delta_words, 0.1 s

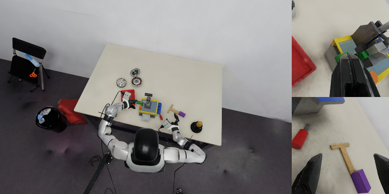R 208 1122 445, -16 23 96, 64 -72 28, 74. L -53 1049 544, 69 47 56, 72 -38 -58, 0. Camera 1193, 2 88 48, 100 -2 0

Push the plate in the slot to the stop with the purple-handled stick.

R right 50 up 1 away 15 tipnear 7 cw 18 tipleft 20 open 1
